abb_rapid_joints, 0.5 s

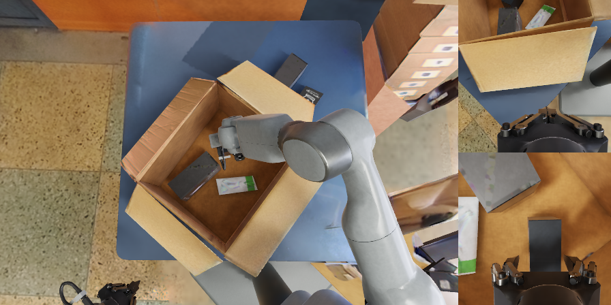R joints 50 74 -142 85 103 -24 -18, 506 -277 53, 4 -9 -99, 86 -50 8, 77. L joints -96 -50 130 -116 -67 23 49, 376 190 345, 5 -26 -96, -100 -1 -5, 0. Camera 357 -101 1138, 13 -12 -98, -68 -74 0
T_ROB_R: MoveAbsJ [50.2,74.4,-142.0,84.6,102.6,-24.0,-17.6], vmax, fine, tool0;
T_ROB_R: g_MoveTo 76.9;
T_ROB_L: MoveAbsJ [-96.2,-50.1,129.9,-115.7,-67.1,22.6,49.1], vmax, fine, tool0;
T_ROB_L: g_MoveTo 0.0;

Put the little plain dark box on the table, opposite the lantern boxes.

T_ROB_R: MoveAbsJ [48.9,74.4,-141.9,83.7,102.6,-23.5,-17.2], vmax, fine, tool0;
T_ROB_R: g_MoveTo 75.6;
